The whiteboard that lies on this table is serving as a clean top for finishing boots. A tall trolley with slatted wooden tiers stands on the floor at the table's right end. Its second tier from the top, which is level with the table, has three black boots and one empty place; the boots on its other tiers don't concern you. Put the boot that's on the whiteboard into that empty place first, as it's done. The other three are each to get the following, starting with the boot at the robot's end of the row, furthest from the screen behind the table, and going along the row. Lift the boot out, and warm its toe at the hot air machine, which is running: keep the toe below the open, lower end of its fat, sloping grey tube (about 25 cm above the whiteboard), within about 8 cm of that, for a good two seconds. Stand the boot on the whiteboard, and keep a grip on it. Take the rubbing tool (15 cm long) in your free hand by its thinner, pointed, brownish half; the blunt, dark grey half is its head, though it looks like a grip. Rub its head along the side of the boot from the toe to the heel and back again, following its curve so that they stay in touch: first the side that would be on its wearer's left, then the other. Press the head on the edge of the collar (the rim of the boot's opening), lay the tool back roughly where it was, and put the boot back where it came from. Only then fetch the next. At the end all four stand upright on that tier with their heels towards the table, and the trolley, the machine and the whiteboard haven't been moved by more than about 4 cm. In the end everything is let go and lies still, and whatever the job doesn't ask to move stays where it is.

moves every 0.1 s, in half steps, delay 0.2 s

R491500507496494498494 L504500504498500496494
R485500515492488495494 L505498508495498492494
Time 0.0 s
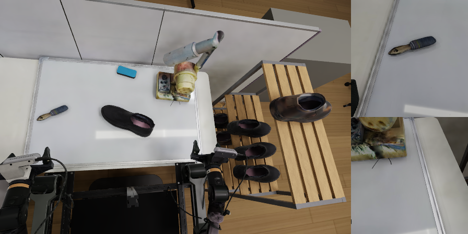C568 R584703286506548587600500493100 L414703271479554581597499526101

R458504539483470488500 L518496524486496477500
R434504560476454482500 L527490538479492464500
R413510581472438481500 L537492559468484449500
R400512590469430483500 L542496574463478441500
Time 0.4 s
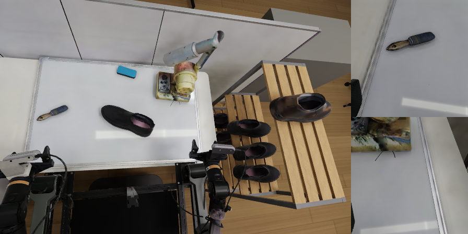C568 R580705289501555584600495502095 L415703273481560578596495527095

R388524585469426491500 L527512581459464442500
R379532576466424495500 L513524581455456446500
R365536556474422504500 L486542573452444454500
R352540543479420508500 L468554569452436458500
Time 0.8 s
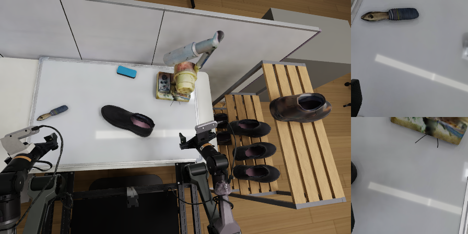C568 R565709301477573565591492542095 L420705284493581558587476544095

R353546531489424507500 L452564564456428458500
R357550526499428506500 L444566563461422458500
R384552522506440501500 L440568565468420457500
R408550520510450495500 L440568565474416458500
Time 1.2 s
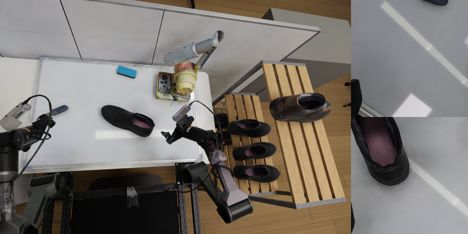C568 R542718307452580537563502577095 L414715294498595530559477577095

R440536517510466495500 L438570565478414456500
R463520515510480497500 L438568565482414456500
R481506512508490499500 L436568565486412457500
R489500509504496500500 L436568565488412457500
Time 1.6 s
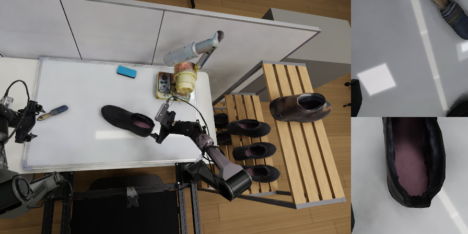C568 R529727308446581524541500591095 L405727302509599514519484597095

R493498507 L441562559491420461500
R493498507 L447556554493428465500
R493498507 L462538539496448474500
R493496507 L476524526498462482500
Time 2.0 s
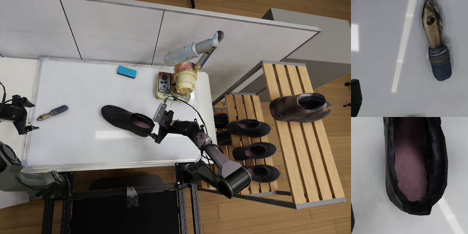C568 R528728309446581524537498593095 L393740312527595514466496594095

R495496508 L487508515499480490500
R498498504 L495502508501488494500
L497500506500494498500
hold
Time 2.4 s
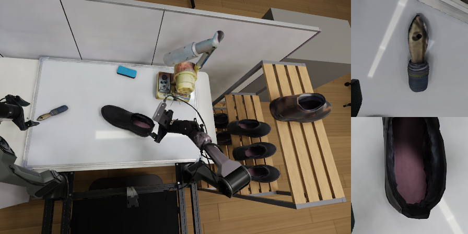C568 R527728309446580524537498593095 L389745316532593518449501586095

hold
hold
hold
R496504502
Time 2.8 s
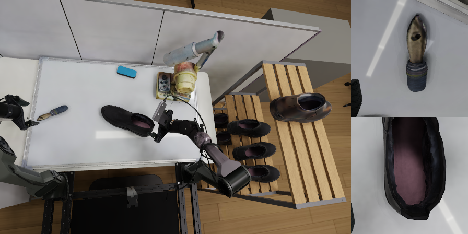C568 R527728309445580524537498593095 L389745316532593518448502585095

R492508503
R475524510
R463536513
R450550520502500502500
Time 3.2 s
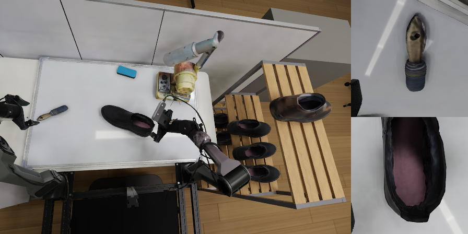C568 R526729310446580524537498593095 L389745316533593518447502585095

R444558521
R448560522
R452558520
R462544519
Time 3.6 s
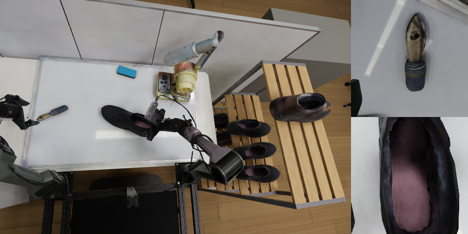C568 R518738313445580524537498593095 L389745316533593519447502585095

R469534515
R479520510
R486512505
R492504501
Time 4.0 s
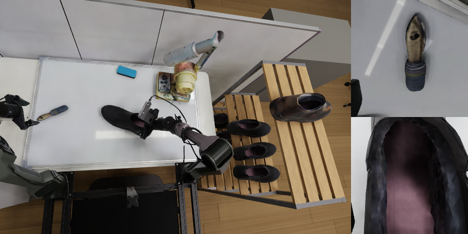C568 R512746316445580524538498593095 L389745316533593519447502585095

R494500499
R496498500
R496498498
R498498498
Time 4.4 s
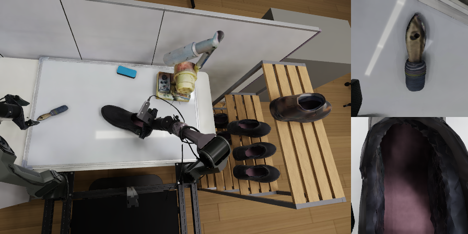C568 R511747316445580525538497593095 L389745316533593519447502585095

R498498498
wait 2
R498498498500500500460
R500500498500500500460
R500498500500500500460
R500498500500500500460
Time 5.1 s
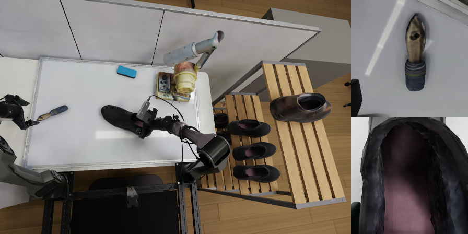C568 R511747316445580525538497593078 L389745316533593519447502585095

R500500500500500500460
R500500500500500500460
hold
hold
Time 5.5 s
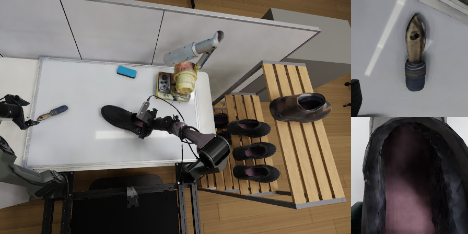C568 R511747316445580525537497593075 L389745316533593519447502585095

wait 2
R500498500
hold
R500486500
R498474502
R498450502
R498428504502500504490
R495414506503502506490
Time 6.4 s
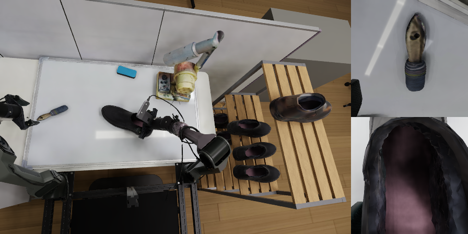C568 R511746316447581524538497593075 L389745316533593519447502585095

R493406511507502507490
R494422518507504507490
R494438518507504507490
R493456515507504507490
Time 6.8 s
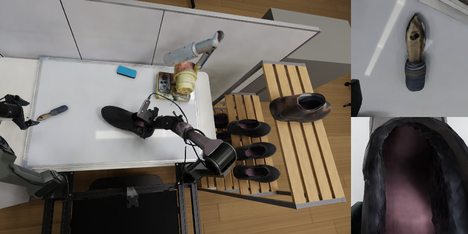C568 R512738314447582521536499593075 L389745316533593519447502585095

R493464515507504507490
R490466517509504509490
R488466517509502509490
R488466517509502509490
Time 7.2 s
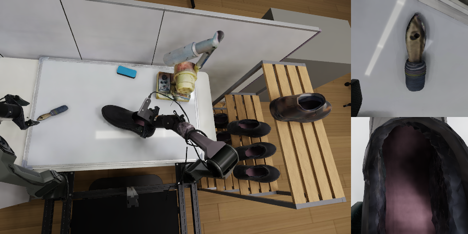C568 R512735314448583521536499593075 L389745316533593519447502585095

R488466517509504509490
R490470517507504509490
R493480511505502507490
R495490508
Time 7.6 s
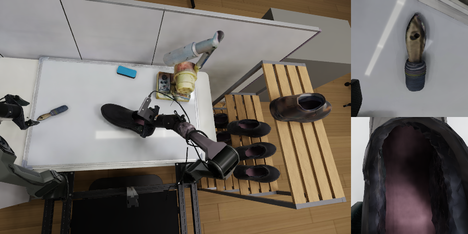C568 R512734315447582522537499593075 L389745316533593519447502585095

R497496506
R500498504
hold
hold
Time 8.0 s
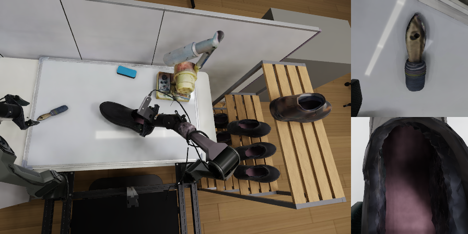C568 R511731316445580524537498593075 L389745316533593519447502585095

hold
R508492501500504500490
R514486499500506502490
R540462498498516504490
R565446496496522504490
R591432490496532504490
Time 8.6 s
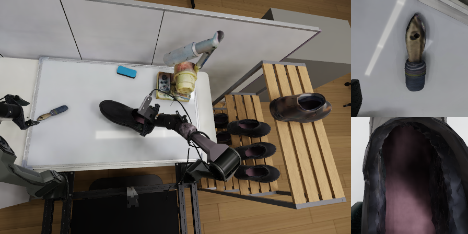C568 R511729316444578526539497592075 L389745316533593519447502585095

R608428485498538504490
R618426482500546502490
R620426482504548502490
R624428487506554503490
